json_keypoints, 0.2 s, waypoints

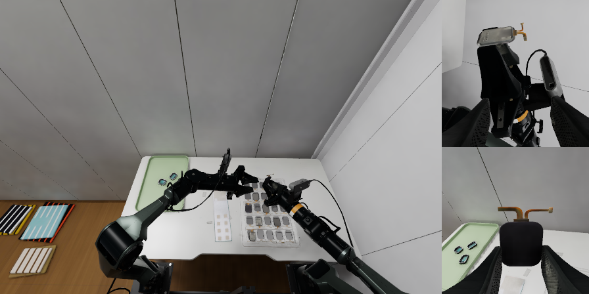R 283 -146 329, 83 52 -21, 45 -84 -29, 33. L 250 -71 387, 9 -97 -24, 21 -22 95, 48. Camera -78 52 977, 65 0 -76, 1 -100 1
{"right": {"points": [184.1, -208.1, 354.9, 271.1, -123.1, 337.0, 295.4, -168.0, 321.4]}, "left": {"points": [239.5, 44.6, 416.0, 257.1, -78.8, 419.2, 242.7, -63.6, 354.1]}}

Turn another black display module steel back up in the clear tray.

{"right": {"points": [169.1, -204.3, 365.2, 253.3, -116.0, 358.5, 277.8, -152.5, 344.4]}, "left": {"points": [239.3, 44.7, 415.9, 256.8, -78.7, 418.5, 242.6, -63.7, 354.4]}}
